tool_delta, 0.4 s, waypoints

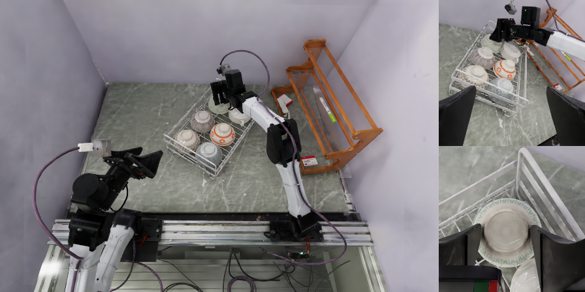R 44 841 783, -37 53 76, 90 0 44, 65. L -188 631 356, 40 -5 91, 79 -48 -38, 91. Camera 957, 4 86 52, 100 -4 0

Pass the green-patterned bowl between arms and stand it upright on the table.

R501500500500500500459 L500500500
